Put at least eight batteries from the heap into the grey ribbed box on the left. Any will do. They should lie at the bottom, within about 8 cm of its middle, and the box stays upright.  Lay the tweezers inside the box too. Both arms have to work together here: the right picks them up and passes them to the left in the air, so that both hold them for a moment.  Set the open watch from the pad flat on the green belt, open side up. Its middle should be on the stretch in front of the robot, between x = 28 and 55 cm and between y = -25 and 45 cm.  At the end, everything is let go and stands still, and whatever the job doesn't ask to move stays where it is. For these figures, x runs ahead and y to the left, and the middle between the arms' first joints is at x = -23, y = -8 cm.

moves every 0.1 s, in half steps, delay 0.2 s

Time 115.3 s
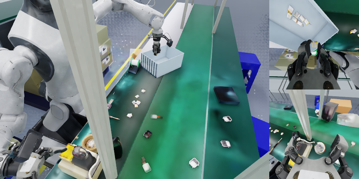C542 R446628297596527502501503400121e356649358 L545658530503600500477500403020e472563540

L519534537500460496490
L517542537502460496490
L514546535502462496490
L512554531504462494490
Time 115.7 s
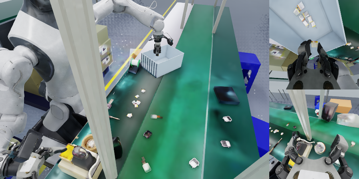C542 R446628297596527502501503400121e356649358 L549665537507600501505500400020e474567539

L512562527504462494490e512538495
L506568522502466494490e510542495
L503572518501466492490
L499546512502480496490
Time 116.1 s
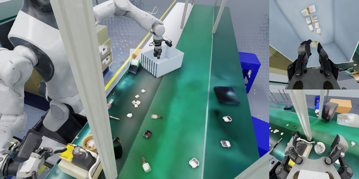C542 R446628297596527502501503400121e356649358 L552676542512599505531501405020e477572537

L498538504502488498490
L504540504502484494490
L498544506502484496490
L498528506502492498490
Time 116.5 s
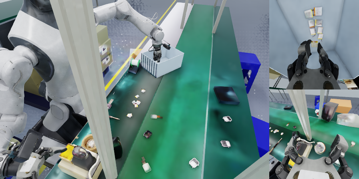C542 R446628297596527502501503400121e356649358 L553684543514599507543500410020e478576536

L500522504502494498490
L500522500502492498490
L498522502500494498490
L500518502500494498490
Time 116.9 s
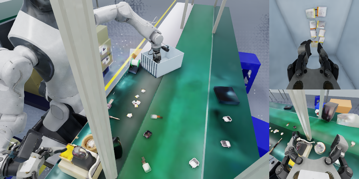C542 R446628297596527502501503400121e356649358 L553690544516598509549500413020e480579535

L500516504
L500516500502496498490
L500516500502496498490
L498514498500496500490
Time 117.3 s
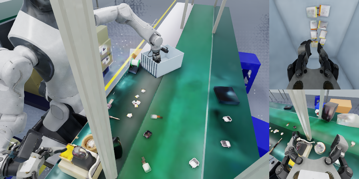C542 R446628297596527502501503400121e356649358 L553693544517598510552500415020e480581534

L500508500500498500514
L502502504500498498512
L500500502500498500510
hold
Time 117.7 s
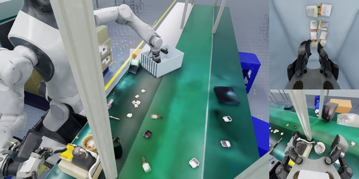C542 R446628297596527502501503400121e356649358 L553695544518598511554500416029e481583533

hold
hold
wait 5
R495506518498490506483 L499472490496504498500
R490510535497482512483 L497444480492508499500
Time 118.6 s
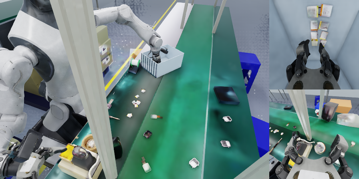C542 R446628297596527502501503400121e355649358 L552696544517598511555500416030e480582534

R488512533495482514489e432460473 L501440480492506499500
R490512535495482514480e426452469 L500440478492506499500
R489520543495480520481 L496434474490508499500
R489520547495480520488 L498428472490508497500
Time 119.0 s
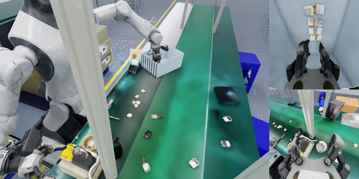C542 R444630303593535512513501401098e347643354 L552685540517598506551496414030e476577539

R491518547495480518481e450448469 L500430468490508497500
R493516547495480518482e448442468 L497432462488510497500
R491522549494480523489 L497432464488510497500e462502531
R495520550493482521484 L495434460488510497500e464508529
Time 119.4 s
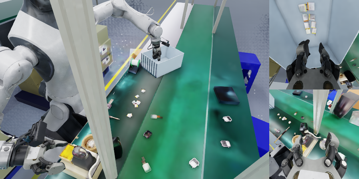C542 R443633312585546523526500403070e338635348 L551671534519598497545489411030e469573544

R497518550493484519486 L499436452486510495500
R499516548495484518491e476450468 L497442450486512495500
R502520556494484523487e477440457 L496452446487512493500
R500530564490482529488 L496462438487514491500
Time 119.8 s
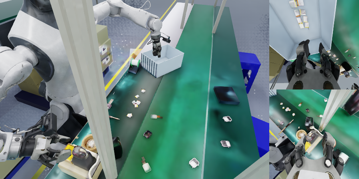C542 R442636320577557529535501406056e334628343 L549661527519598489539482410030e464574548

R505530570490482529484 L491478432487514489500
R509528570490486527490 L491488430487514489500
R513528569488488525489e520440436 L489496431489514487500
R515528569488490525494e531428426 L491496430491514483500
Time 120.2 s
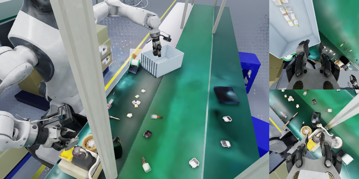C542 R443641332562571533544503410038e332618334 L548655515524595479530472409030e460575551

R517532567488492527494 L487498431493512482500
R519530567486494527500 L487498429493512480500
R523528565486496525500 L487498429495514480506
R524528562484496525500 L485500431495514480506
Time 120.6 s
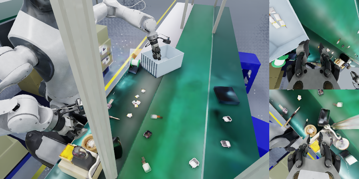C542 R448647347545585528545505411028e343601319 L547654500534589470516463409030e457577553

R522534559484498525500 L485502431494512478506
R522538553482498525500 L481506433494512478500
R519546549482500525500 L481506435497512480500
R519550549484500525500 L484506441499512480500
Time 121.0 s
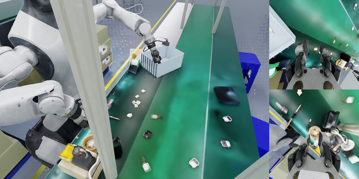C542 R453653359532593520542505409028e368578307 L545653486546581463502458409037e455578553

R517556549486502525500 L487504463499508488500
R517558545488504523500 L489506487
R515562541489506521500 L496502500
R514566535491510519500 L498502500
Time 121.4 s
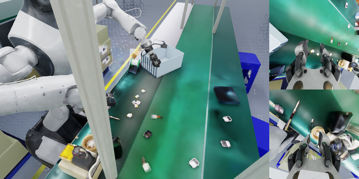C542 R457663367516598510537503407028e399565310 L544654479551577460494457410037e455578553

R510570527493512517500 L498502498
R508572522493512515500 L498502498
R503546514497506508500
R499540510498506506500
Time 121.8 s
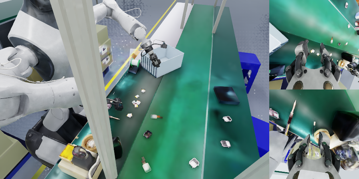C542 R460674372507600504530501404028e415569316 L544654479551577461494457410037e455578553

R500542504498508506500
R498544504498508506500
R500528502498506504500e523504516
R498522500498506502500e519496517
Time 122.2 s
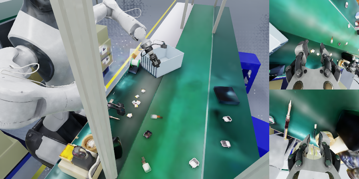C542 R460684373502600501524501403028e422574320 L543654479551577460494457410037e455578553

R502520496498504502500
R500522496
R498520498500504502500
R498516500e513496513
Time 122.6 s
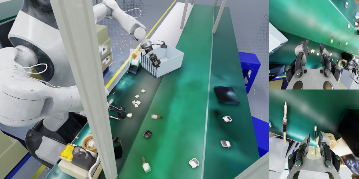C542 R460688373501600501520501402028e426575322 L543654479551577460494457410037e455578553

R498514500498504502500e515490515
R502512496
R500512496
R498510498500502500500
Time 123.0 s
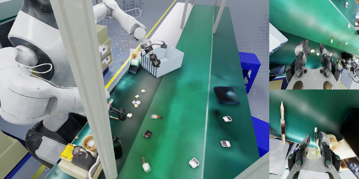C542 R460691373500600500518500402028e427576323 L543654479551577460494457410037e455578553

R498506500e509492509
Re509490509
hold
hold
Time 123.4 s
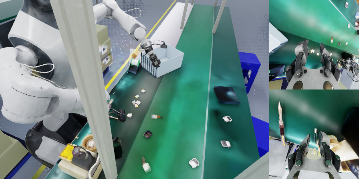C542 R459692373499600500517500401028e428576324 L543654479551577460494457410037e455578553

hold
R502520496500504500500
R501538490500506500500
R495542492
R496536498e517510517
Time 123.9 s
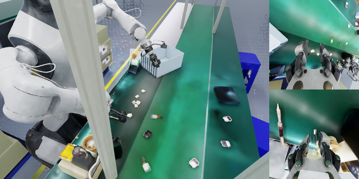C542 R460694372500600500516500401028e429576325 L543654479551577460494457410037e455578553

R498520502500500502472e515500515
R498506498498500500472
R498502500500500500484
R498502500500500500492
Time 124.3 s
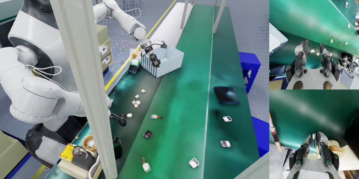C542 R460699372500600500514500401009e431579327 L543654479551577460494457410037e455578553

R498502500500500500492
R498500500500500500492
R498474502
R498448504
R506436504
R508440503e490450501
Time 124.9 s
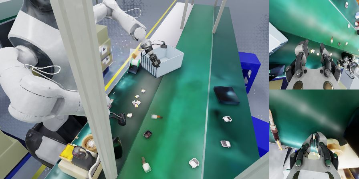C542 R459697372499600500514500401009e430577326 L543654479551577460494457410037e455578553

R506464502e496466504
R504486500
hold
hold
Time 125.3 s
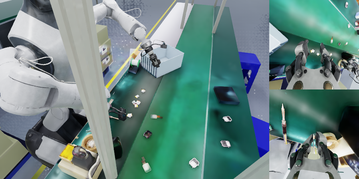C542 R460688372500600500514500401009e428570326 L543654479551577460494457410037e455578553

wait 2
R519482517510502497492 L487500485498502500500
R538464531518504495492 L476500470496504498500
R538466523514504495492 L478502475
R538470523514504495492 L474506478498504500500
R544470533520506495492 L470504470498506498500
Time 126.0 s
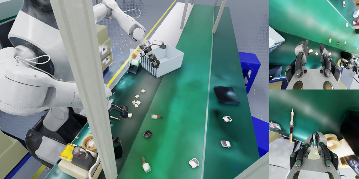C542 R464684376501600507513507401009e428569325 L541653475551575458492456411037e455578554

R557466538521506490492 L463506460496508498500
R555468538521506490492 L465504460496506498500
R553470538522506492492 L463506460496506498500
R555472538522506492492 L463506460498508498500
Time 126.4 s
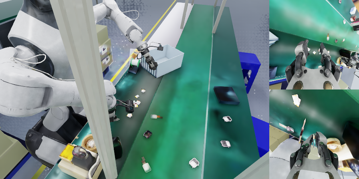C542 R473678383506598520511520403009e427569324 L536653468551573454487454412037e455578554

R557474538521504490492 L463506460498508498500
R557476540521504490492 L465504458496508498500
R557478540524504492492 L463506458496508498500
R555478540524504492492 L463508458496508498500
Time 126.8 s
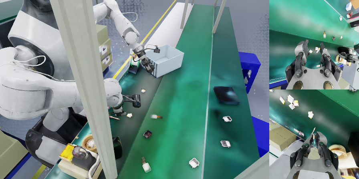C542 R485671392514592537509535407009e427572324 L529653459550570449481452415037e457578553

R557478538521504490492e517506515 L463508458496506498500
R557478540521504490492e521502521 L465508458498506498500
R557480538519504491492 L465508458498508498500
R557482538519504491492 L465508458498508498500
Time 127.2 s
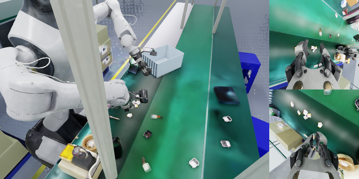C542 R496667401520584551510550414009e430575326 L522654451550567445475450417037e460577551

R555482542522504492492 L465508458496508500500
R557482542522504492492 L465510456496508500500e525508484
R557482542521504490492e526508532 L469510458498506498500e527512480
R555482540521504490492e529502536 L469510456498506498500
